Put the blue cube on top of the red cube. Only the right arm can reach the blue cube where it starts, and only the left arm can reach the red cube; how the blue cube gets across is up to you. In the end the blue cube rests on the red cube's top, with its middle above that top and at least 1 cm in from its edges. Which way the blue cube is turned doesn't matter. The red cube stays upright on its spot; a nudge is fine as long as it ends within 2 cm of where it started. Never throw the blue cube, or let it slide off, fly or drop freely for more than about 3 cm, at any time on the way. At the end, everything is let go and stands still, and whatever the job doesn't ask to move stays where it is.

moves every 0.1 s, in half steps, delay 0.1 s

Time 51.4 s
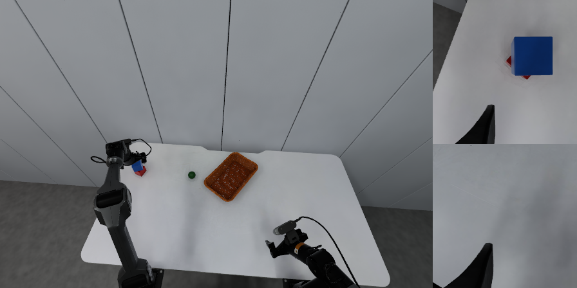C550 R569714307476584549591502541098 L398712392489595529595502530099

hold
hold
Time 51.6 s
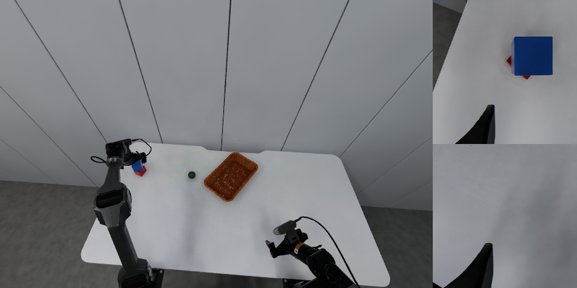C550 R569714307476584549591502541098 L398712392489595529595502530099

done
